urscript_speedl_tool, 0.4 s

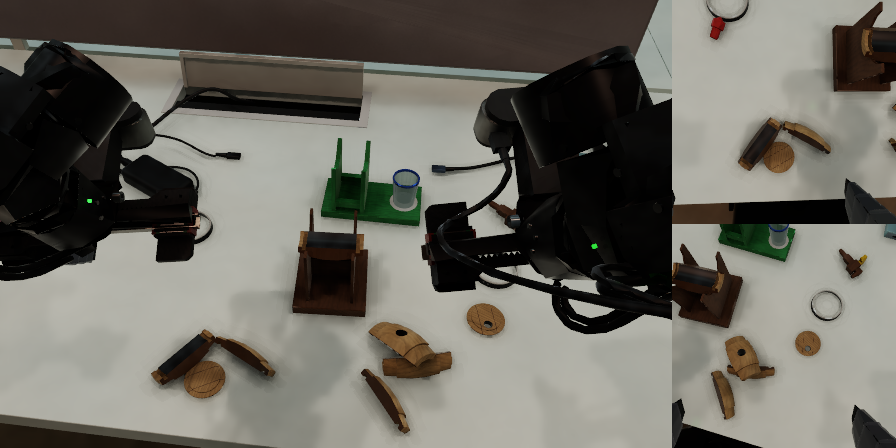R 140 358 314, -8 78 62, 99 0 12, 88. L -183 409 352, 15 90 41, 99 -14 -6, 88. Camera 611, 0 73 69, 100 0 0

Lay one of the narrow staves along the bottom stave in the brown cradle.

speedl(in_tool([0.000, 0.000, 0.000, 0.00, 0.00, 0.00]), a=5) # right
rq_move(0) # right
speedl(in_tool([-0.024, -0.016, 0.085, 0.09, -0.39, -0.54]), a=5) # left
rq_move(0) # left
